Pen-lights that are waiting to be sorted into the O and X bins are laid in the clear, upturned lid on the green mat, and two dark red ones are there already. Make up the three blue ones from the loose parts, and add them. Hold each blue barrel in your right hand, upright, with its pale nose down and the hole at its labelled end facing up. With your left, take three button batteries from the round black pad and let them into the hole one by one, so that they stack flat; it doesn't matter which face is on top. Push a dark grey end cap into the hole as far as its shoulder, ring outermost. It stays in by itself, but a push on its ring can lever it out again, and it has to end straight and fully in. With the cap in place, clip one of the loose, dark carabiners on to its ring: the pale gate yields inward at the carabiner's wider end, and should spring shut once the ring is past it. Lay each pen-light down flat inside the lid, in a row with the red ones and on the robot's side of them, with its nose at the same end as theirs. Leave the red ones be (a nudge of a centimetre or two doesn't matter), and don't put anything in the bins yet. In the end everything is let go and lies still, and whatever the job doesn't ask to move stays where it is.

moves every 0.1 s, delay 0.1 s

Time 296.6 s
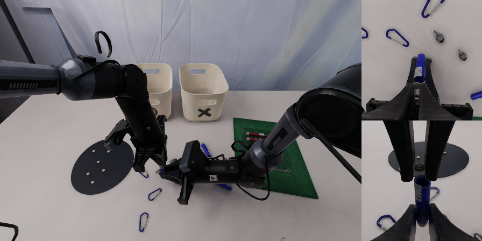C543 R488612316408535520521501598012 L492599313524597491521504598007

L501498501
L501498502
L501498502
L500498501
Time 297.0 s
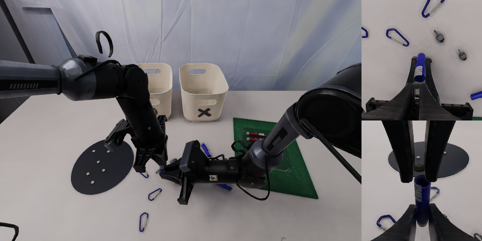C543 R488612316408535520521501598012 L492599313523597492521503598007

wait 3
L501502500
L502505500
L502506500
L501508500
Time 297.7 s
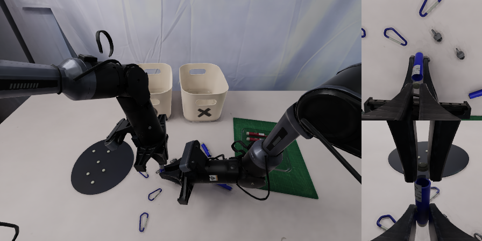C543 R488612316408535520521501598012 L493599314524597493521502598007

L500510499
L499509498
L498508497
L498506496
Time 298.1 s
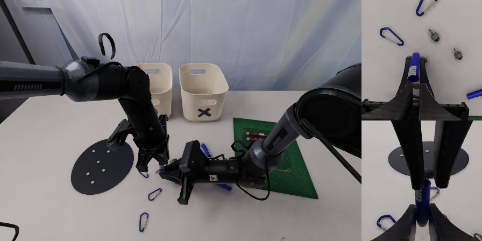C543 R488612316408535520521501598012 L493600315524597494521501598007

L499506496
L499505497
L499505497
L499504497
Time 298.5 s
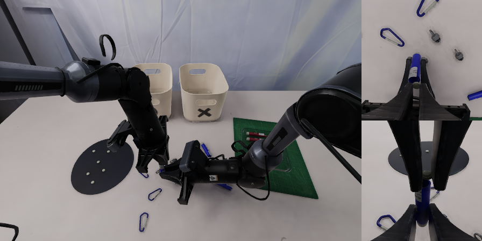C543 R488612316408535520521501598012 L493601314524597493521502598007

L499503498
hold
hold
hold
